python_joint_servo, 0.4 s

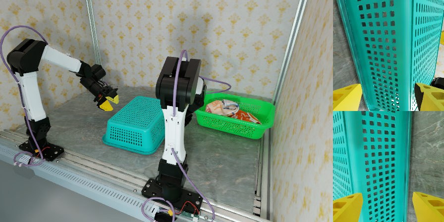R joints 3 90 55 -36 -40 13, 313 -177 96, 20 66 -72, 3 -74 -67, 59. L joints -5 95 59 -38 48 -16, 306 134 108, 8 -76 -65, -4 -65 76, 59. Camera -447 -476 596, 80 34 -49, 39 -92 0
right.servo_j([0.056, 1.574, 0.965, -0.633, -0.701, 0.229])
right.gripper.move(0.059)
left.servo_j([-0.091, 1.656, 1.038, -0.670, 0.830, -0.275])
left.gripper.move(0.059)

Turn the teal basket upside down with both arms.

right.servo_j([0.038, 1.568, 0.975, -0.683, -0.696, 0.239])
right.gripper.move(0.060)
left.servo_j([-0.066, 1.638, 1.042, -0.710, 0.702, -0.282])
left.gripper.move(0.060)
